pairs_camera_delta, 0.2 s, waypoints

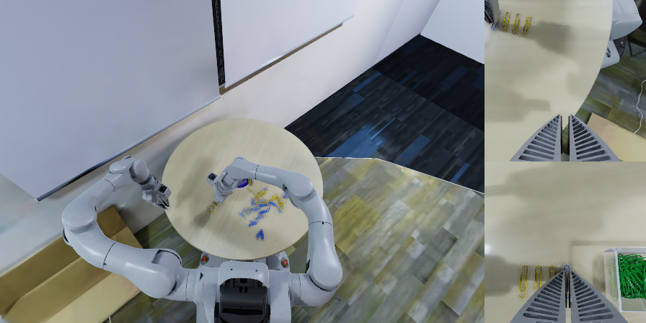R -127 197 1434, -24 40 89, 58 -68 46, 4. L -377 221 1351, 17 60 78, -38 77 -51, 9. Camera 1317, 0 -56 -83

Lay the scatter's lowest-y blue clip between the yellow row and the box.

R: position x=+1 y=+1 z=+2 rotation rx=+0.1 ry=+0.1 rz=+0.0 grip=-1 | L: position x=+0 y=+0 z=+0 grip=+1
